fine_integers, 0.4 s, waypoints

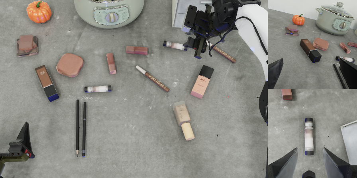R 543 -182 65, 33 40 -86, 93 -29 22, 38. L 237 281 123, 97 -12 -22, -6 -97 25, 89. Camera 21 -10 703, 48 0 -88, -1 -100 0
54300,-18226,6482,-23015,-17953,-7953,3767,23728,28064,12339,22795,1636,17886,8860

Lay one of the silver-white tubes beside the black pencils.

54168,-18132,5804,-22975,-17899,-7757,3750,23728,28064,12335,22796,1636,17885,8860
